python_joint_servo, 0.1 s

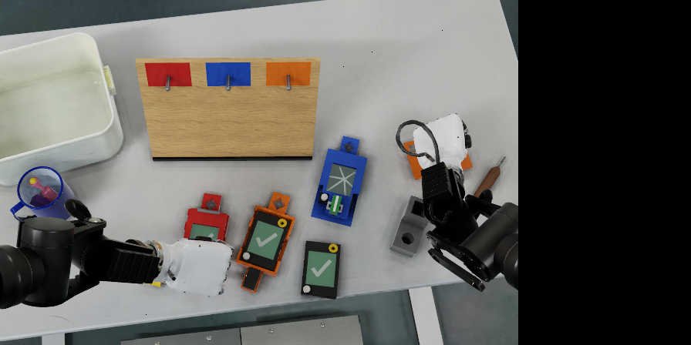R joints 65 -32 -18 65 -92 -2 -34, 510 -344 11, 7 -3 -100, 98 21 6, 84, tips -70 100 179, -71 200 186, -67 123 143, -86 121 132, -107 126 124. L joints -94 19 41 -86 128 22 -12, 324 86 34, 3 18 -98, -23 -96 -18, 23, tips 30 115 191, 33 175 200, 40 128 150, 61 130 141, 81 136 135. Camera 92 -1 1117, 35 -3 -94, -8 -100 0
right.servo_j([1.140, -0.562, -0.322, 1.133, -1.611, -0.033, -0.585])
right.gripper.move(0.084)
right.move_thumb(-0.070, 0.100, 0.179)
right.move_index(-0.071, 0.200, 0.186)
right.move_middle(-0.067, 0.123, 0.143)
right.move_ring(-0.086, 0.121, 0.132)
right.move_little(-0.107, 0.126, 0.124)
left.servo_j([-1.633, 0.325, 0.708, -1.500, 2.232, 0.392, -0.215])
left.gripper.move(0.023)
left.move_thumb(0.030, 0.115, 0.191)
left.move_index(0.033, 0.175, 0.200)
left.move_middle(0.040, 0.128, 0.150)
left.move_ring(0.061, 0.130, 0.141)
left.move_little(0.081, 0.136, 0.135)

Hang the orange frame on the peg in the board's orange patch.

right.servo_j([1.131, -0.641, -0.255, 1.070, -1.499, -0.047, -0.324])
right.gripper.move(0.089)
right.move_index(-0.071, 0.199, 0.186)
left.servo_j([-1.688, 0.359, 0.700, -1.545, 2.205, 0.377, -0.243])
left.gripper.move(0.030)
left.move_thumb(0.030, 0.116, 0.191)
left.move_index(0.033, 0.174, 0.200)
